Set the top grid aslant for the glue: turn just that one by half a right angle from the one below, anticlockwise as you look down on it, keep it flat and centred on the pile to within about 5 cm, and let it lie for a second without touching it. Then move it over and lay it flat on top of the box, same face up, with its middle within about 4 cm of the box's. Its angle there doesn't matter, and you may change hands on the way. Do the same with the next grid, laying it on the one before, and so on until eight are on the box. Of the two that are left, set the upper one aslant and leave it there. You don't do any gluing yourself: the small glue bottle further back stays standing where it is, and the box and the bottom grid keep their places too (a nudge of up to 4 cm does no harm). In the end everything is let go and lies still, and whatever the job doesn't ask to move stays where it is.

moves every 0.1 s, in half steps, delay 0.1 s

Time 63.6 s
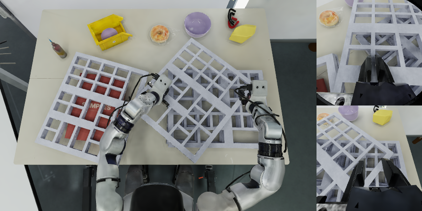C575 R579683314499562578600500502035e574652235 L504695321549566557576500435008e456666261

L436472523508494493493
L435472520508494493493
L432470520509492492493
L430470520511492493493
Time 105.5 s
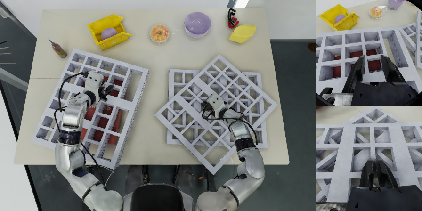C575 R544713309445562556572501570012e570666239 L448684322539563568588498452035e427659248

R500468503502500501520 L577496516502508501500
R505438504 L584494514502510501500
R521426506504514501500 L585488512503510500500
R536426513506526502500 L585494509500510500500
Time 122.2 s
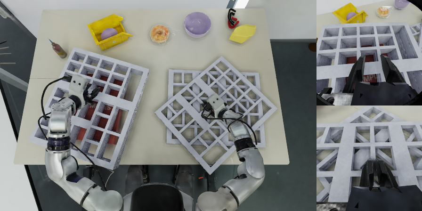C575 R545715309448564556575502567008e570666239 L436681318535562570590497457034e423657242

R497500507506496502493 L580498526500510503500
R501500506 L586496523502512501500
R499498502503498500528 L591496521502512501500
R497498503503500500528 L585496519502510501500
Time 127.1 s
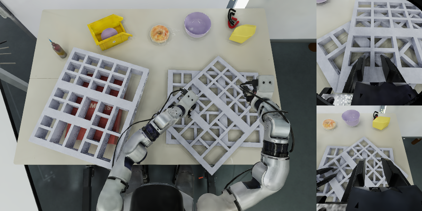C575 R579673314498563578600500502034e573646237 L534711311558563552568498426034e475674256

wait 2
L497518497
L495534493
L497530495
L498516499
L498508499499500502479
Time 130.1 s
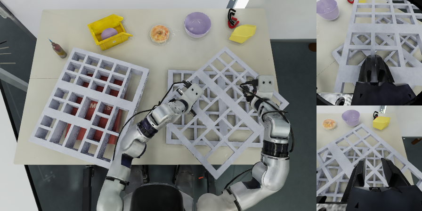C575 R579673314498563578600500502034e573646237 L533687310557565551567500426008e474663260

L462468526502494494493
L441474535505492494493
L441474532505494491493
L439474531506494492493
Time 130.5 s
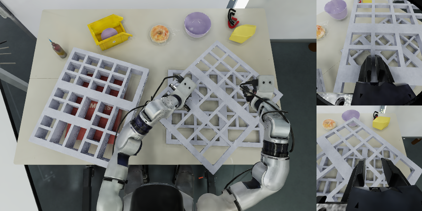C575 R579673314498563578600500502034e573646237 L524685314553566553571500429008e470660262

L443472526506496492493
L438472530505494494493
L438474530505494494493
L436476525505494494493
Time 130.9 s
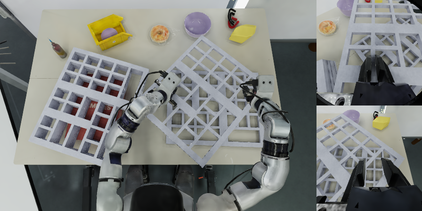C575 R579673314498563578600500502034e573646237 L511685319551565555574499433008e461661262

L434476524507494495493
L434474524509492495493
L433474523508492496493
L428474522508492496493
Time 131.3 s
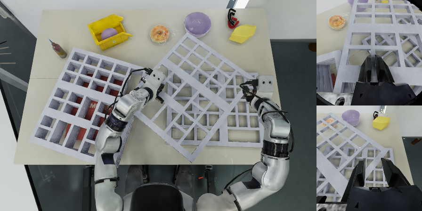C575 R579673314498563578600500502034e573646237 L499685322549566557577498436008e453661262

L434470521509494495493
R500520500 L428472519509492495493
R497540500 L427470518511492496493
R494546501 L432470515511492496493
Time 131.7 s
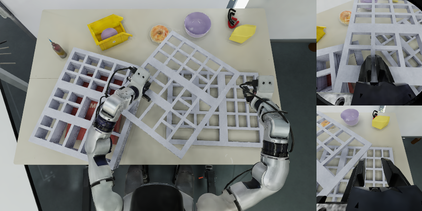C575 R580676314499563577600500501034e573647236 L485686324546566559580498440008e446661259

R475546508 L430470513511492496493
R460552514 L433470510509494495493
R451558517 L427468511511492496493
R447554519504500501500 L427470508511492496493
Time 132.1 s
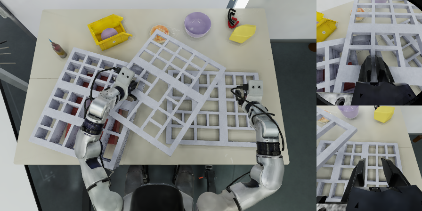C575 R576687315499564577600500501034e574652236 L471686324543566561583497445008e438660256

R448554517 L427470505511492496493
R448554517504504501500 L426470502513492497493
R452552518504504501500 L430470500513492497493
R453554516 L430470498511492499493
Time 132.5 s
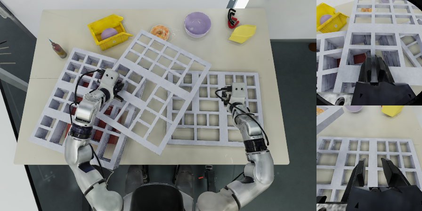C575 R566698318500563577600500500034e572659238 L458686322540566563586497449008e432659252

R452558515501502498500 L427464498513492497493
R463554514 L428466494513492497493
R466550511503504497500 L421468490513492497493
R475544508 L425466491513492497493
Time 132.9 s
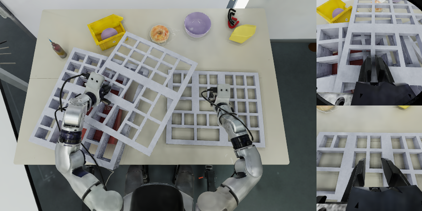C575 R557708320499563578600502500034e568666242 L444686319536567565589497454008e426658246

R489532507 L430466488513492497493
R502522504 L426466487513492497493
R506518499 L424466485513490497493
R503520500 L430466482513492497493
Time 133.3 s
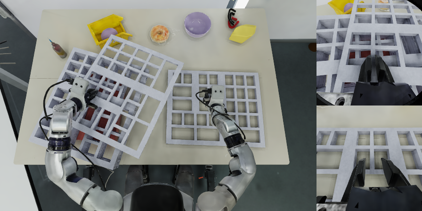C575 R554713321501562578600501498034e566670243 L432686315533567567591497458008e422657240

R500520500 L425468478513492500493
R500518500 L425466478513492500493
R504516498 L431466478513492497493
R501514498 L426466474514492498493
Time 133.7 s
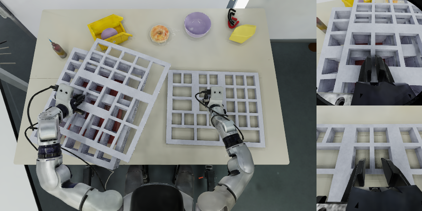C575 R554716321501562578600501498034e565671243 L420686309530567568593497463008e418655234

R501512498 L430468472513492500493
R501508498 L438466475513492500493
R500508497 L445464479513494500493
R501508496 L450464483514494498493
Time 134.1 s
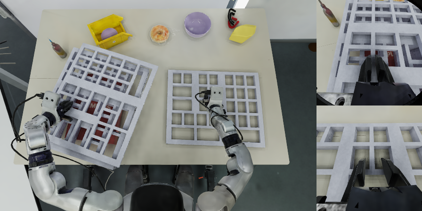C575 R555717322501562579600501498034e564672243 L408686303527567570594497467008e416654229

R501508496 L457464486513496500493
R501506496 L463466491513496500493
R501506496 L473468496512496502493
R499506494 L478478498512496502493
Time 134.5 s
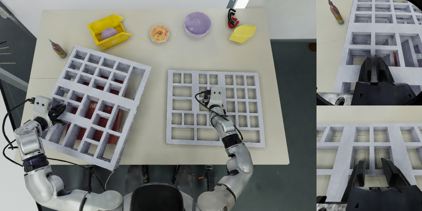C575 R554717322501561579600501498034e564672243 L403686299526566571595496469008e416653227

R500506497 L486480504512498502493
R500504497 L491482508512500502493
R500504497 L491486508512498502493
R500504497 L494492508510500503493
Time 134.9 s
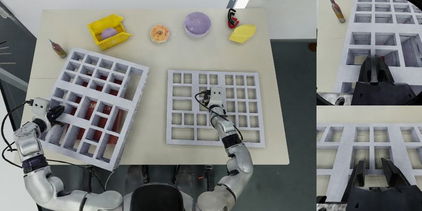C575 R554717322501561579600500498034e564672243 L401687299526565571595496469008e416653227

R500504497 L494488508510498500493
R500504497 L494484508509498502493
R500504497 L495482506510498500493
L495482506508498499493
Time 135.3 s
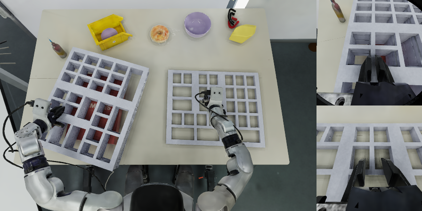C575 R554717322501561579600500498034e564672243 L401689299525565572595497470008e416654226

L497480507508500499493
L495478506507498501493
L496482505506500502493
L496484505
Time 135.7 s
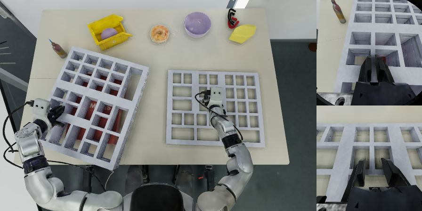C575 R554717322501561579600500498034e564672243 L401688299525564573595497470008e416654226

L497488503
L496492502
L497494500
hold
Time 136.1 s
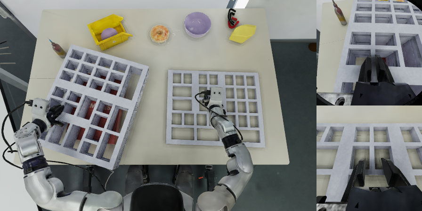C575 R554717322501561579600500498034e564672243 L401687299525563574595498470008e416654226

hold
hold
hold
R496500505500502500486 L500508500
R494500511500502500486 L500516500
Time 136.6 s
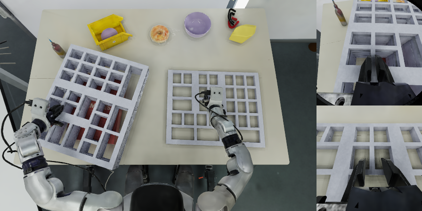C575 R554717322501561579600501498032e564672243 L400686299525562574595498470008e416654226

R497502510498502499484 L500516500
R501502506498502499491 L503512503
R504500501498502499495 L505506504
L503506503
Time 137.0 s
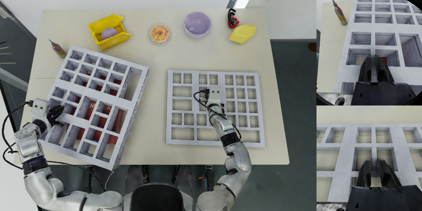C575 R553718323502562579600500498015e563672244 L400688299525563574595499469008e415654226

L503506503
R503498503 L504506501
R503498503 L503506500
R500498503502500501486 L503504500501500498528
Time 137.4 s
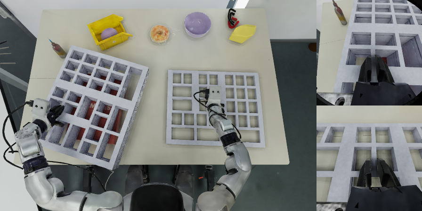C575 R553718323502562578600500498014e563672244 L400688299525563574595499470008e415654226

R502500501502500501487 L500502500500500497528
R497500500502498501493 L502500501500500500521
R497500500500498500493
R500500500500500500493 L497506495
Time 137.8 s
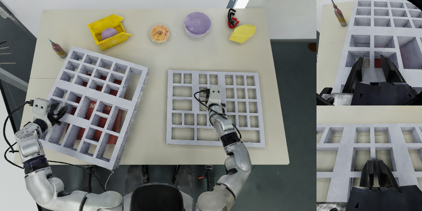C575 R554718323503562578600500497008e563672245 L401688300525561575595498469035e415655226

L497500497
hold
R496488499500494500493 L498470499
R491474498500488500493 L500438500
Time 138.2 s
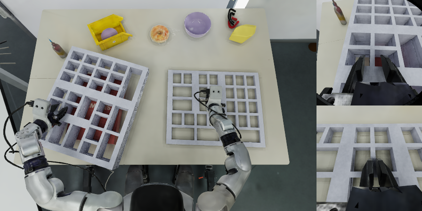C575 R554717323502562578600500497008e563672244 L400688300525562575595498470035e415654226

R483474492502474501493 L493440489500500500540
R474474494503464503493 L486464479496500499540
R468474498507456503493 L480480474496498499534
R467478496507454503493 L479478475497498500515
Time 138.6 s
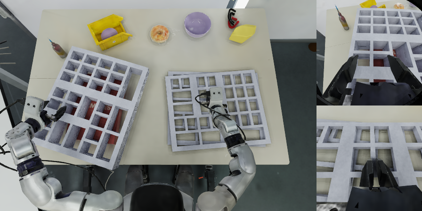C575 R553717319491565575599500511008e566670243 L400678298525561575595498469072e416650226

R470476496509454502493 L479474475499500502505
R468476495509454502493 L480476477
R472478493509454502493 L480476477
R478476492510454503493 L480474474
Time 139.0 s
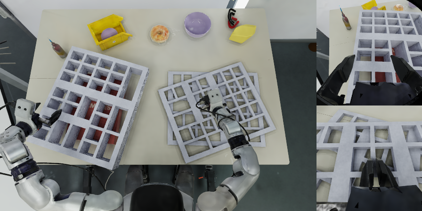C575 R548717316471565570593501537008e568668242 L397673295525562575595498469082e416648225

R478476492509454505493 L480474474
R479476491509454505493 L479476475
R483482492509460502493 L485488483
R482488493509466502493 L492498491
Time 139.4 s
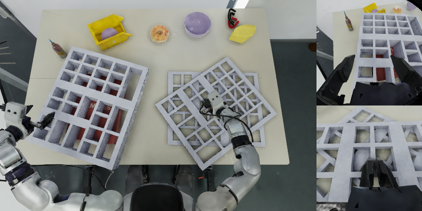C575 R546717312453565560580503559008e568668242 L394668291525561575595498469082e416646224

R486496502509478502493 L498504496
R489502507509488502493 L497506497
R492500507506494502493 L497506497
R495498503 L498504499
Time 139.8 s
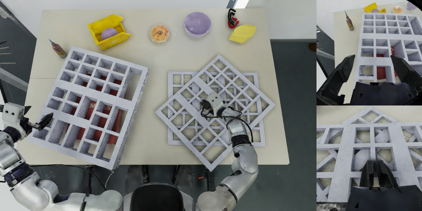C575 R544718312446562557573502568008e567669243 L393667290525562575595499469082e416646224

R494498501502498501528
R494498501503498500528
R494470501502498501520
R496440499
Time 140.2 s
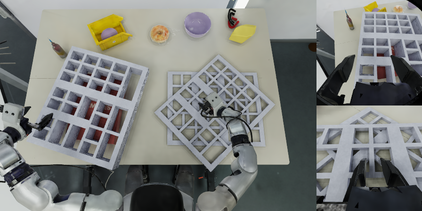C575 R544717312446562557573501568033e567668243 L393668290525562574595499470082e416646224

R492434494502496501540
R489434494507498503540
R485444490509498505534
R489444491509498505516
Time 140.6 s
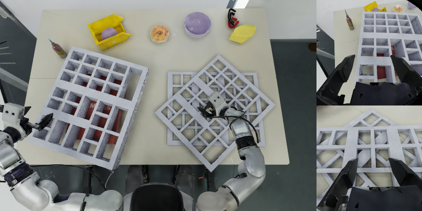C575 R546711309447565555573502568072e570664240 L393668290525562574595499469082e416646224

R486448489508496506506
R490448490508498506500
R492450491509500505500
R491454492507500503500
